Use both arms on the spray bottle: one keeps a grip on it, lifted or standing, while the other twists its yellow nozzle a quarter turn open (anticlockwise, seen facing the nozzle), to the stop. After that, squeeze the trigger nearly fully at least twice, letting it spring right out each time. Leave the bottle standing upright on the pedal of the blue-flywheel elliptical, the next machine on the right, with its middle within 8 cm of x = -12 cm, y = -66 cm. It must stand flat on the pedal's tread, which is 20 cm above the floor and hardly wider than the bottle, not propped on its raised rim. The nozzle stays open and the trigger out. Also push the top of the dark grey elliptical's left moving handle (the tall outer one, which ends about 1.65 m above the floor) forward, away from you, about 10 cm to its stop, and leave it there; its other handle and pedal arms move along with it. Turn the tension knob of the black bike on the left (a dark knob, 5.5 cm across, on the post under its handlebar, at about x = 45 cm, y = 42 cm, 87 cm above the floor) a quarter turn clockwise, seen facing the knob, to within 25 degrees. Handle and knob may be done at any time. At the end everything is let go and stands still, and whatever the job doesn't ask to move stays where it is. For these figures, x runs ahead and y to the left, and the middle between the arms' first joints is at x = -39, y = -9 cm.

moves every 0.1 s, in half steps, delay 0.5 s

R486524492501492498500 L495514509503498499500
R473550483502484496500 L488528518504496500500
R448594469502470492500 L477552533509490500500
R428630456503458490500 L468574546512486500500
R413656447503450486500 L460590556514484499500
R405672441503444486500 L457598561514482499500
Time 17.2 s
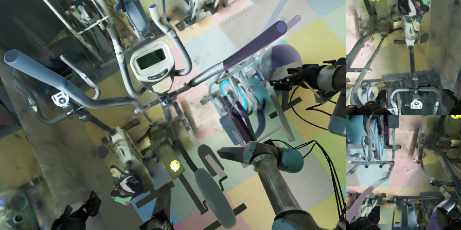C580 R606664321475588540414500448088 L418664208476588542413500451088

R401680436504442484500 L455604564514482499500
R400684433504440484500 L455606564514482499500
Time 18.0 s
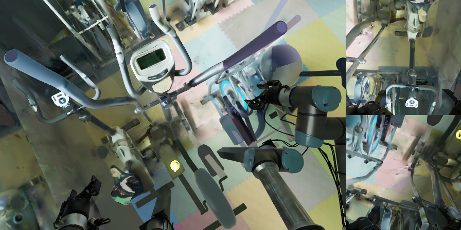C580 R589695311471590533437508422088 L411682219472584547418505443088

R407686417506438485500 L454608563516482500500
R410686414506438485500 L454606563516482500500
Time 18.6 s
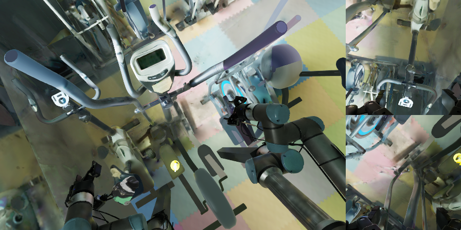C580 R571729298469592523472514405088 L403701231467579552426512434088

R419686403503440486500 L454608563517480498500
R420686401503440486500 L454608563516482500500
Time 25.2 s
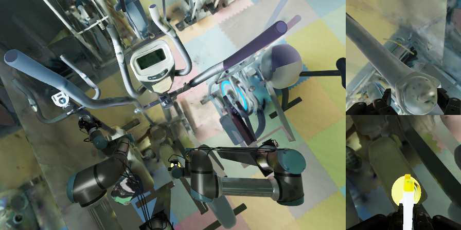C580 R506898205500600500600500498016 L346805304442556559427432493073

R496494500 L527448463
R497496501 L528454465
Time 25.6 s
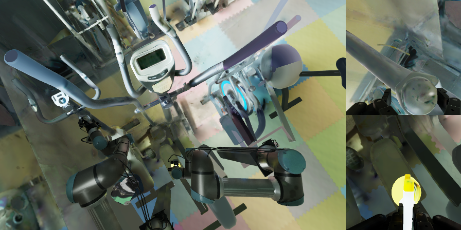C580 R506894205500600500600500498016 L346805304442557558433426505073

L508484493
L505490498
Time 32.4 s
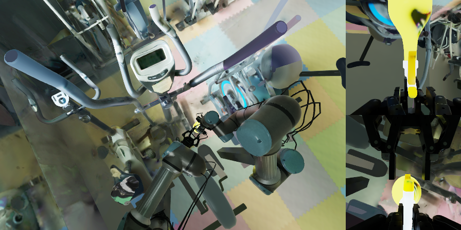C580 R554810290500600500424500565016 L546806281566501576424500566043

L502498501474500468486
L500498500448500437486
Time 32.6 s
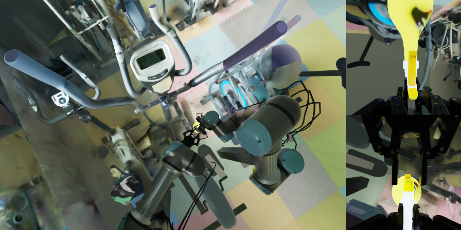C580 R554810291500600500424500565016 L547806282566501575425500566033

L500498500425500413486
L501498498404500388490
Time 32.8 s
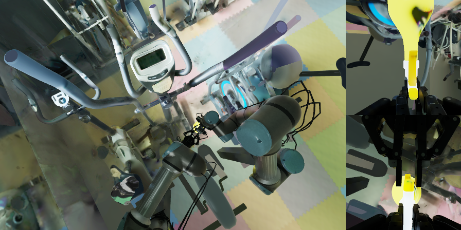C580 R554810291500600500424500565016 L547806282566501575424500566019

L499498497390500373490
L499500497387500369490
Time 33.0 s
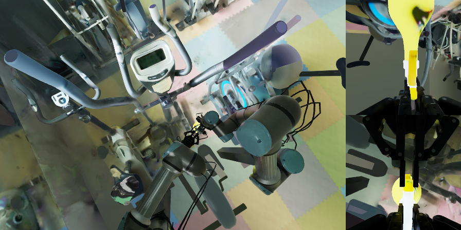C580 R554810291500600500424500565016 L547806282566501576424503565014

L498500499387500369490
L498500499396500381490
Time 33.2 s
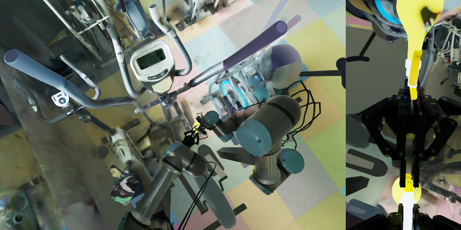C580 R554810291500600500424500565016 L547806282566501576425517565014

L498500499406498393490
L498500499426500416490
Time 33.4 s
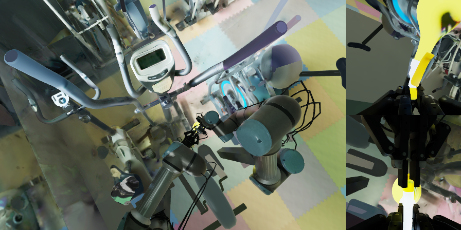C580 R554810291500600500424500565016 L547806282566501575432544559014

L498500499443498434490
L498500499462500456490
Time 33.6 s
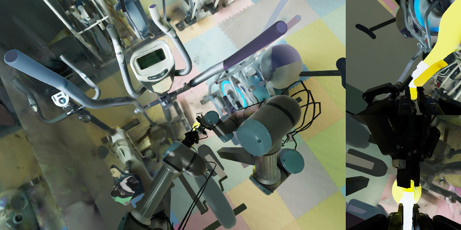C580 R554810291500600500424500565016 L547806282566501575448573545014

L498502499478500474490
L498502499487500486490
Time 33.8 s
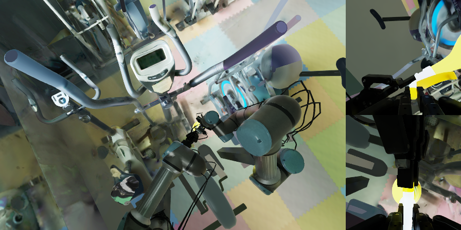C580 R554810291500600500424500565016 L548806282566501575469591526014

L498502499494500494490
hold
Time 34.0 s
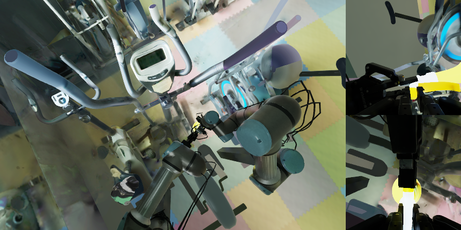C580 R554810291500600500424500565016 L547806282566501575488599510014

hold
hold
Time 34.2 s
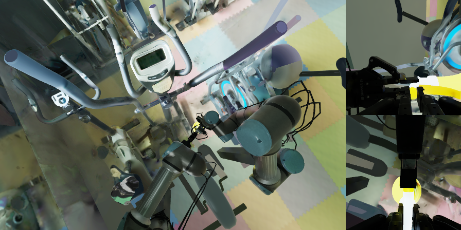C580 R554810291500600500424500565016 L547806282566501575498600500014

L498502499500500500515
L498502499500500500515
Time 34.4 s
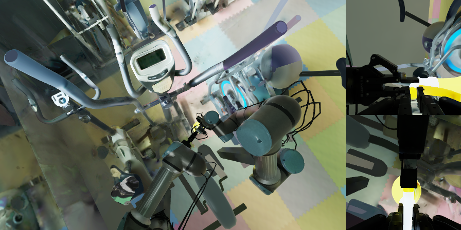C580 R554810291500600500424500565016 L547806282566501575502600497014

L497502496500500500515
L496502495500500500515
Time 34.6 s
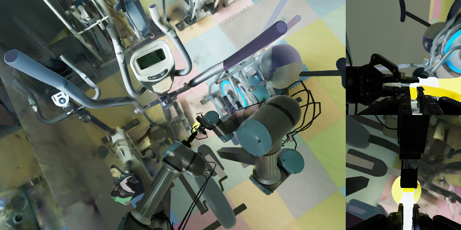C580 R554810291500600500424500565016 L547806282566501575503600497014

L486502483500500500515
L478502474
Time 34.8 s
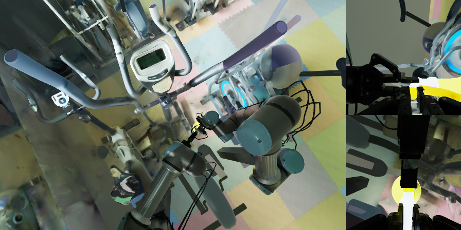C580 R554810291500600500424500565016 L547806282566501575503600497014

R502500501500512500490 L473506469511500513540
R502500501500526500490 L471512470522500526540
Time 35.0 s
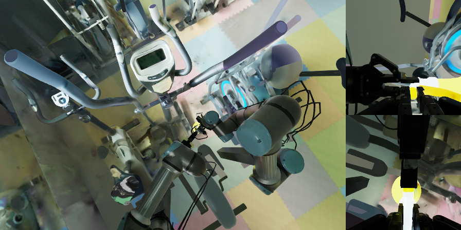C580 R554810291500600500424500565016 L547806282566501575503600497014

R502500501500548500490 L476518478538500544540
R500500500500568500490 L483522486549500557540
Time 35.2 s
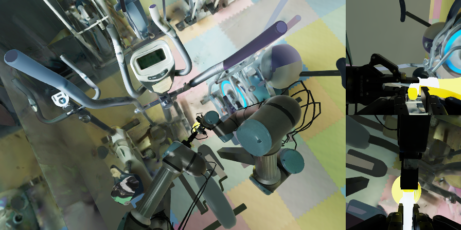C580 R554810291500600500424500565016 L547806282566501575503600497029

R500500500500582500490 L489526494556500565540
R500500500500590500490 L493526501560500570537
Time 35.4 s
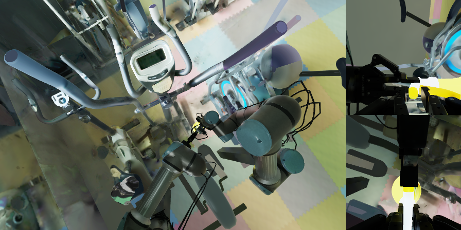C580 R554810291500600500424500565016 L547805281566500575503600497029

R500500500500594500490 L497528505563500571523
R500500500500596500490 L500528509564500574519
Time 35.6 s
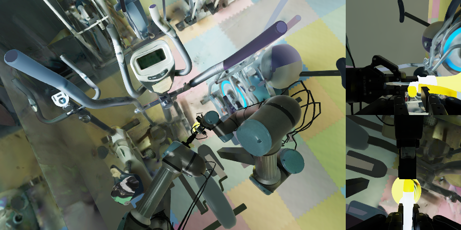C580 R554810291500600500427500568016 L545806279566500575498600501033

R503500499500598500490 L502528513564500574516
R503500499500598500490 L503528515564500574507
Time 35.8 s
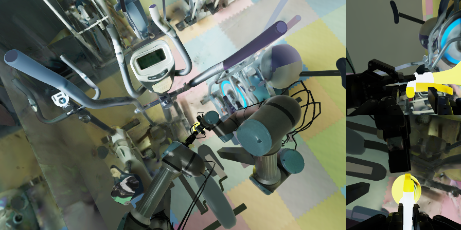C580 R554810291500600500436500577016 L544807278566501575487599510058

R503500499500598500490 L505528519564500574500
R502500501500598500490 L507530520564500574500
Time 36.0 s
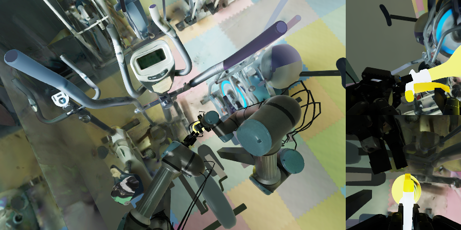C580 R554810291500600500451500587016 L544808278566500575473594523070

R500500500500598500490 L510530524564500574500
R500500500500598500490 L511530526564500574500
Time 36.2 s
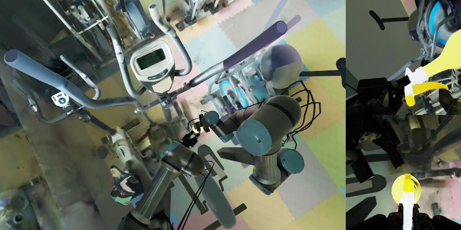C580 R554810291500600500470500595016 L544810279566500575460585535084

R500500500500592500490 L511528526560500570500
R500500500500586500490 L511526526556500565500
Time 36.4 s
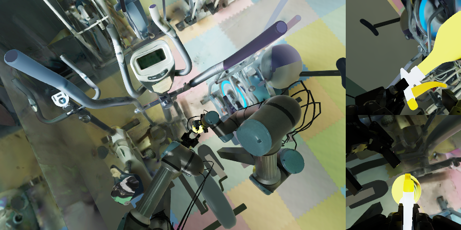C580 R554810291500600500490500600016 L544811280566500575448572546088

R500500500500570500490 L509522521545500555500
R500500500500558500490 L506518517538500544500
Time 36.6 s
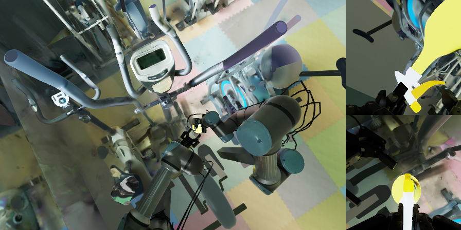C580 R554810290500600500511500599016 L545812281566500575438556554088

R501500498500538500490 L503514511525500530500
R501500498500524500490 L501510507515500518500
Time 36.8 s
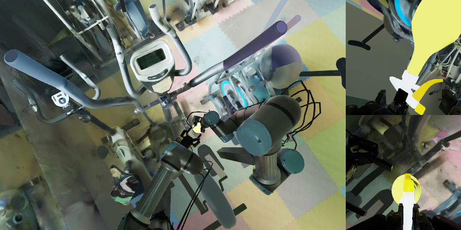C580 R554810291500600500531500595016 L546814283566500575430538561088

R503502499500512500490 L499508502508500511500
R502502501500506500490 L497506501504500505500
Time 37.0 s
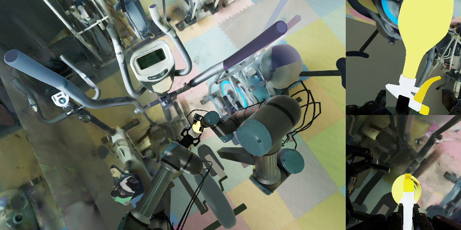C580 R554810291500600500548500588016 L547815285566500575426520564088

R502500501 L496506498
L496506498
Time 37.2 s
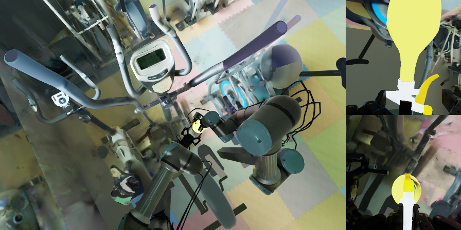C580 R554810291500600500559500581016 L547816286566500575425507566088

L496504498
L496502498
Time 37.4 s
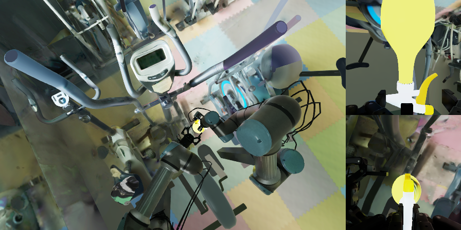C580 R554810291500600500563500577016 L547817286566500575425501566088

hold
hold
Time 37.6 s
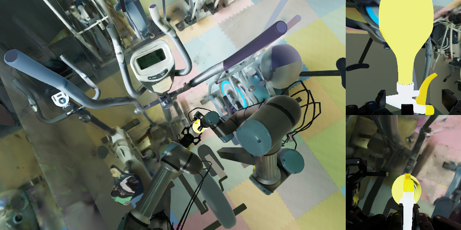C580 R554810291500600500564500577016 L548817287566500575425500566088

hold
hold
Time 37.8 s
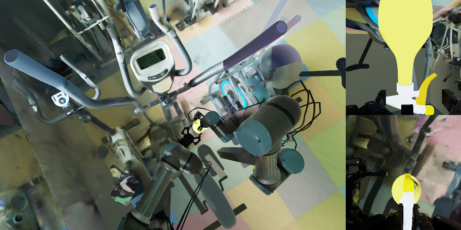C580 R554810291500600500565500576016 L547817287566500575425499566088

hold
L508498514
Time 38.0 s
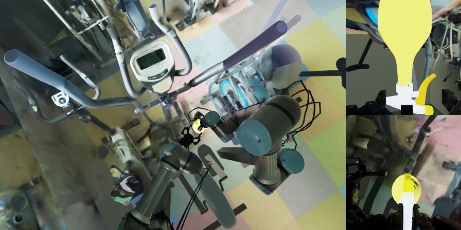C580 R554810291500600500565500576016 L547817286566500575425499566088

L513498526
L530498544
L545496559
L546496557
L544496552
L535496535500500500483
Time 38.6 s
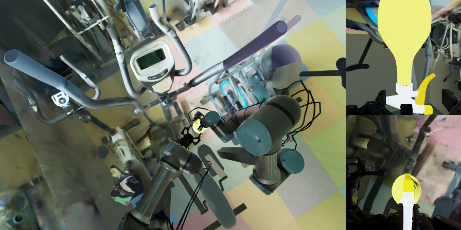C580 R554810291500600500565500576016 L547817287566500575425499566088

L526496519500500500483
L518496505500500500461
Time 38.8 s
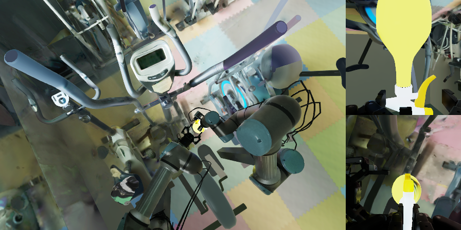C580 R554810291500600500565500576016 L548818289566500575425499566088

L513496498500500500461
L509496496500500500467
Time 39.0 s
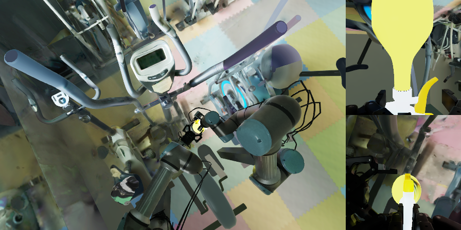C580 R554810291500600500565500576016 L551818292566500575425499566088

L507496495500500500478
L505496498500500500484
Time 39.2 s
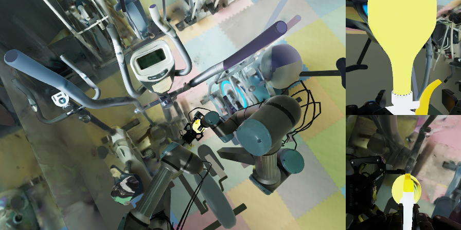C580 R554810291500600500565500576016 L553818295566500575425499566088

L504496502500500500491
L501496507500500500525
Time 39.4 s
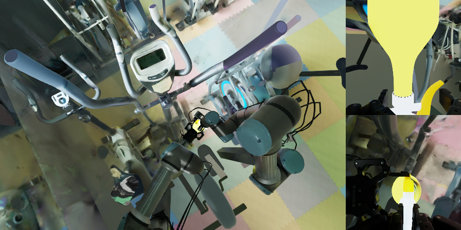C580 R554810291500600500565500576016 L554818295566500575425500566076

L499496513500500500525
L499496513500500500525
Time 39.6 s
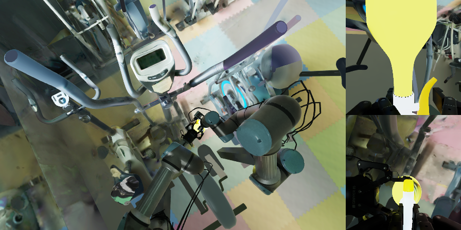C580 R554810291500600500565500576016 L554818295566501575425500566061

L499496513500500500525
L499496511502500501522
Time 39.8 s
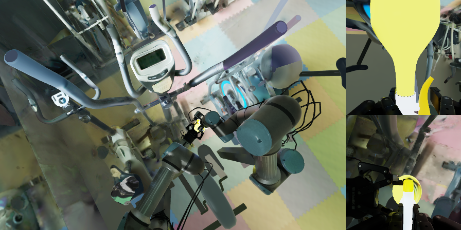C580 R554810291500600500565500576016 L555818294566501575425500566057

L500498504500500500507
L501498498502500501466
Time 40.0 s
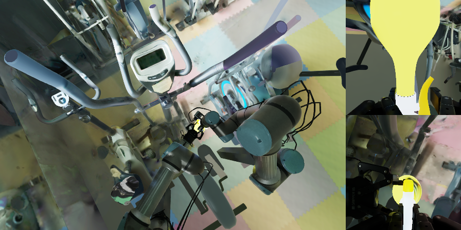C580 R554810291500600500565500576016 L555818294566501575425500566057

L505498491500500500466
L505498491500500500466
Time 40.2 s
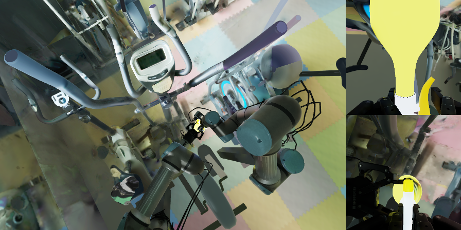C580 R554810291500600500565500576016 L555817295566501575425500566068

L505498491
L506498494500500500474
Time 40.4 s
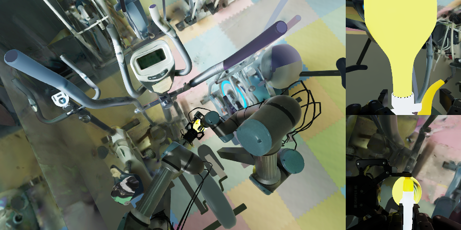C580 R554810291500600500565500576016 L555817296566501575425500566082

L504498497500500500488
L501498498501500498491
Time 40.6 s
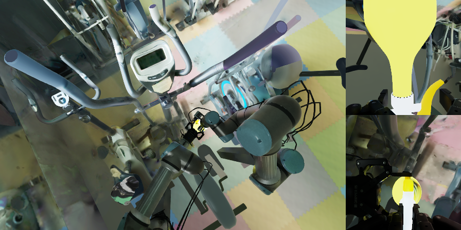C580 R554810291500600500565500576016 L554817296566501575425500566082

L503498499503500499491
L502498501503500499491
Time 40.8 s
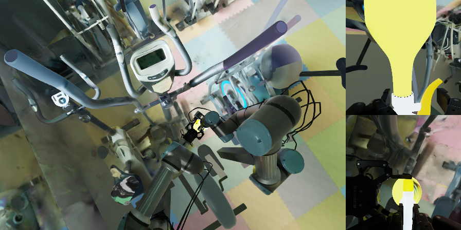C580 R554810291500600500565500576016 L555817295566501575425499566068

hold
hold
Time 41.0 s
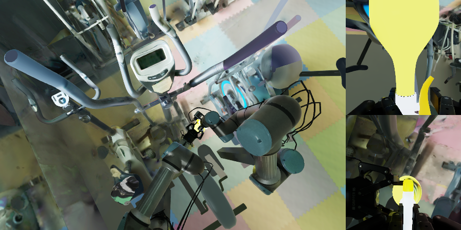C580 R554810291500600500565500576016 L555817295566501575425500566057

hold
hold
